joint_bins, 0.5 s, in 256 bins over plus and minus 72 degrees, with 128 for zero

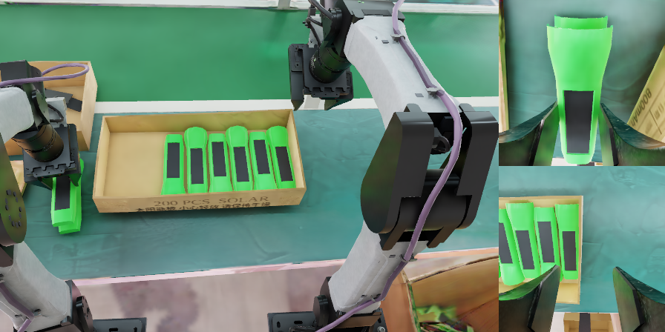R joints 2 98 90 -56 0 0, 386 -196 188, 45 2 -89, 3 -100 0, 57. L joints 14 94 57 -37 1 3, 294 282 51, 27 5 -96, 18 -98 0, 40. Camera -124 3 718, 56 -11 -82, -6 -99 9

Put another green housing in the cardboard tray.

128 128 128 128 128 128 171 106 124 159 104 123 111 81
